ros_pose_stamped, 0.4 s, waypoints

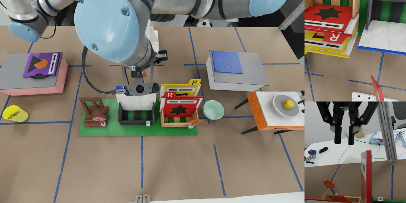R 379 -36 379, 79 36 -49, 24 -92 -29, 6. L 533 32 420, -51 20 -84, -2 -98 -22, 27. Camera 853 14 801, -42 6 -91, 5 100 4
right_pose: {position: {x: 0.3792, y: -0.0361, z: 0.3787}, orientation: {x: -0.864, y: -0.038, z: -0.466, w: 0.190}}
right_gripper: {position: 0.0059}
left_pose: {position: {x: 0.5331, y: 0.0315, z: 0.4201}, orientation: {x: -0.958, y: -0.018, z: 0.264, w: 0.109}}
left_gripper: {position: 0.0271}

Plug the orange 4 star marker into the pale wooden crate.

right_pose: {position: {x: 0.3793, y: -0.0363, z: 0.3787}, orientation: {x: -0.864, y: -0.038, z: -0.466, w: 0.190}}
right_gripper: {position: 0.0000}
left_pose: {position: {x: 0.5017, y: -0.0230, z: 0.4316}, orientation: {x: -0.938, y: -0.163, z: 0.285, w: 0.109}}
left_gripper: {position: 0.0266}
